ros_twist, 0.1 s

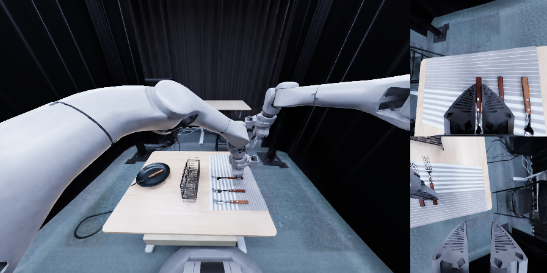R 665 -286 218, 36 -2 -93, 92 -15 36, 73. L 529 -177 49, 25 -19 -95, -97 3 -26, 15. Base. Camera 38 25 626, 87 0 -50, 0 -100 0

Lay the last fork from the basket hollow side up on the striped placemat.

right_twist: {linear: {x: 0.000, y: 0.000, z: 0.000}, angular: {x: 0.00, y: 0.00, z: 0.00}}
right_gripper: {position: 0.074}
left_twist: {linear: {x: -0.004, y: -0.002, z: -0.035}, angular: {x: 0.00, y: 0.00, z: 0.00}}
left_gripper: {position: 0.000}
cmd_vel: {linear: {x: 0.000, y: 0.000}, angular: {z: 0.00}}
